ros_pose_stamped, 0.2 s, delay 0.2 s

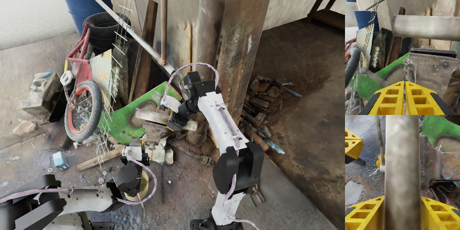R 358 -76 639, 12 57 -82, 97 -25 -3, 39. L 291 55 588, 100 -3 0, -3 -100 -1, 0. Camera -71 -66 1204, 63 -3 -77, -2 -100 1
right_pose: {position: {x: 0.3579, y: -0.0760, z: 0.6389}, orientation: {x: -0.757, y: -0.579, z: -0.232, w: 0.196}}
right_gripper: {position: 0.0390}
left_pose: {position: {x: 0.2909, y: 0.0549, z: 0.5875}, orientation: {x: 0.709, y: -0.012, z: 0.705, w: 0.007}}
left_gripper: {position: 0.0000}

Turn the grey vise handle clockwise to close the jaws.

right_pose: {position: {x: 0.3536, y: -0.0718, z: 0.6529}, orientation: {x: -0.747, y: -0.580, z: -0.252, w: 0.208}}
right_gripper: {position: 0.0000}
left_pose: {position: {x: 0.3015, y: 0.0500, z: 0.5924}, orientation: {x: 0.705, y: -0.015, z: 0.709, w: 0.010}}
